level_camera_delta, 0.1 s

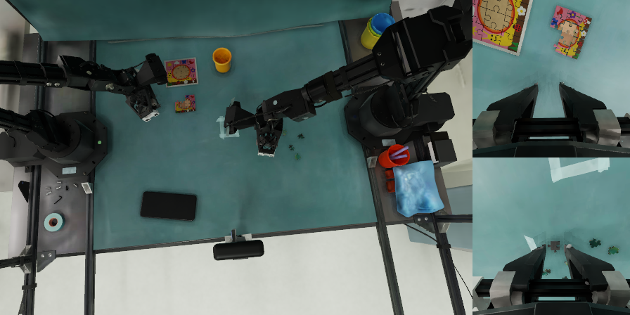R 92 833 246, 7 100 0, 14 -1 99, 25. L -259 822 359, 28 95 13, 43 0 -90, 30. Camera 861, -1 98 21, 100 1 0

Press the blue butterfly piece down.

R497498501497499482499 L500500500500500500501
